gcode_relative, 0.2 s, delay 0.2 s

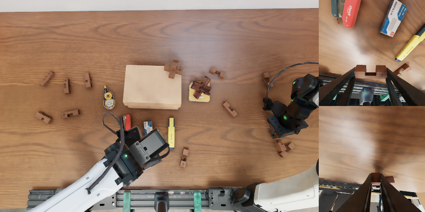R 208 -409 27, -39 -6 -92, 24 -97 -4, 18. L 130 55 57, 2 -14 -99, 43 -89 13, 61. Camera 145 4 705, 25 1 -97, 0 -100 -1

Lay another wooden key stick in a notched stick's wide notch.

T1 G91 G1 X11.8 Y-6.7 Z9.1 A-4.9 B-4.2 C-2.4 S0.0
T2 G91 G1 X0.0 Y0.0 Z0.0 A0.0 B0.0 C0.0 S20.4
